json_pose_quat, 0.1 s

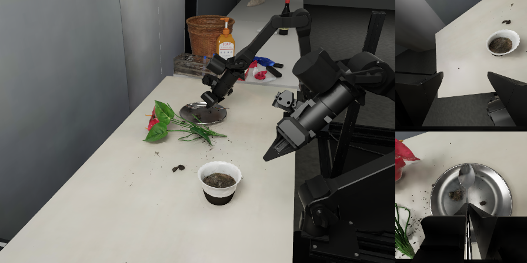R 405 -266 53, 53 -5 -85, -25 -96 -10, 3. L 126 346 268, 62 25 -75, -19 -88 -44, 86. Camera 135 946 669, 22 -83 -51, -97 -25 0
{"right": {"position": [0.405, -0.266, 0.053], "rotation": [0.012, -0.952, 0.135, -0.276], "gripper": 0.003}, "left": {"position": [0.126, 0.346, 0.268], "rotation": [0.187, -0.920, 0.162, -0.304], "gripper": 0.086}}

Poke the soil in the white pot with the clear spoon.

{"right": {"position": [0.407, -0.269, 0.047], "rotation": [0.002, -0.949, 0.126, -0.288], "gripper": 0.000}}
